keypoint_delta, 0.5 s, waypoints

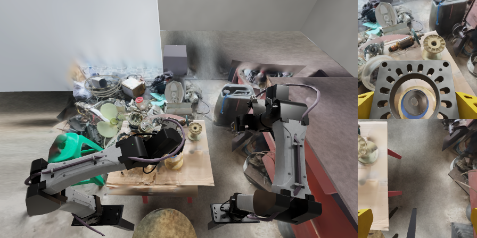R 307 529 395, 0 89 46, 100 -1 1, 93. L -27 555 357, 28 58 77, 94 -1 -33, 73. Camera 829, 1 78 63, 100 -1 0

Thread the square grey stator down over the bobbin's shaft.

R500500500495500500504500500 L491558497462500513539500486
